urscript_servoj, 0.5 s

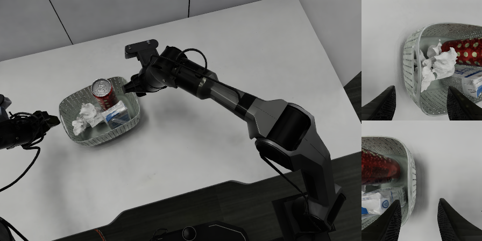R joints 41 124 -108 -1 56 29, 406 35 164, 33 27 -90, 22 -95 -21, 35. L joints 17 95 -60 -42 53 29, 358 299 151, 34 -44 -83, 16 -84 51, 50. Camera 20 31 933, 33 -8 -94, -24 -97 0
servoj([0.7071, 2.1652, -1.8933, -0.0254, 0.9692, 0.5139]) # right
rq_move(167) # right
servoj([0.3039, 1.6502, -1.0400, -0.7396, 0.9280, 0.5011]) # left
rq_move(127) # left

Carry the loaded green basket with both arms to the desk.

servoj([0.7306, 2.2427, -2.0079, -0.0141, 1.0383, 0.5399]) # right
rq_move(168) # right
servoj([0.3264, 1.6543, -1.0004, -0.7803, 0.9037, 0.5329]) # left
rq_move(167) # left
